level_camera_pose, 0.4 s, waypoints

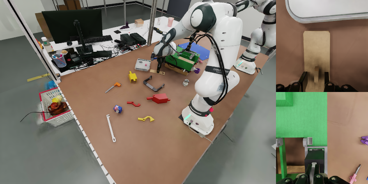R 565 518 1167, 0 100 1, 58 -1 81, 8. L 254 729 969, 0 100 0, 24 0 97, 32. Camera 752, 5 74 67, 100 -7 0
R641630542500600501558499581008 L564682492500600500524500597032

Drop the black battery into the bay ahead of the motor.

R641630542500600501558499581000 L563683493500600500524500597032
